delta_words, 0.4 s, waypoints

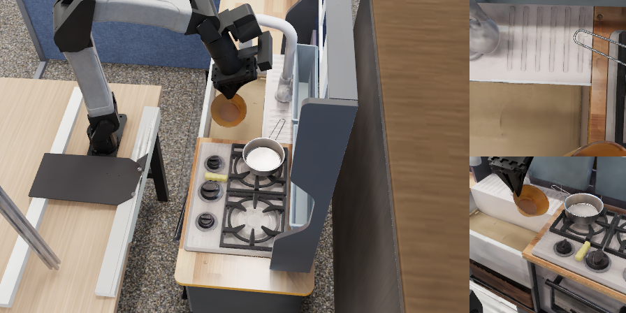R -13 906 847, 37 93 3, -5 5 -100, 3. Camera 1009, 0 81 59, 100 0 0

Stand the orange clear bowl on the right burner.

R right 24 down 1 near 177 tipnear 21 ccw 11 tipright 5 close 3
